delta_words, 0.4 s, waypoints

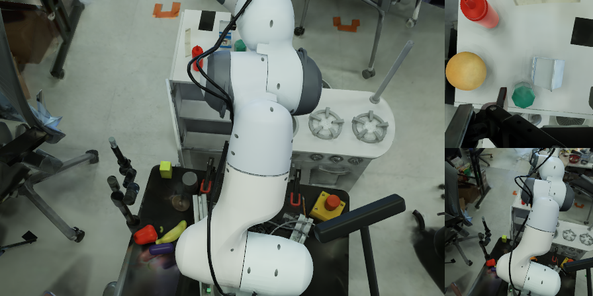R 27 977 938, -19 98 0, -3 -1 100, 88. Camera 1106, 0 89 46, 100 0 0

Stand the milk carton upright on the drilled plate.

R left 3 up 3 away 8 cw 1 tipleft 1
